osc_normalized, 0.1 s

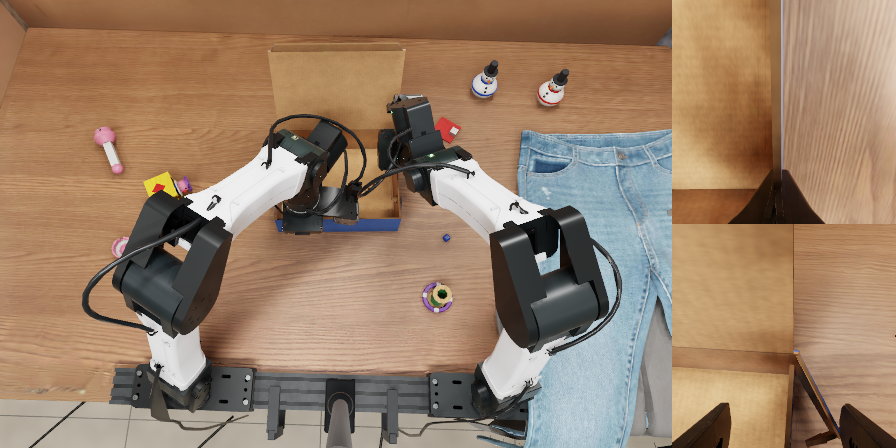R 449 -95 93, 64 12 -76, 10 -99 -7, 48. L 296 74 59, -2 1 -100, -100 -4 2, 2. Camera -8 6 910, 33 1 -94, 3 -100 0

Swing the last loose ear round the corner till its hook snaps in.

[0.012, 0.005, -0.024, -0.008, -0.015, 0.000, -0.05, 0.000, 0.000, 0.000, 0.000, 0.000, 0.000, 0.99]
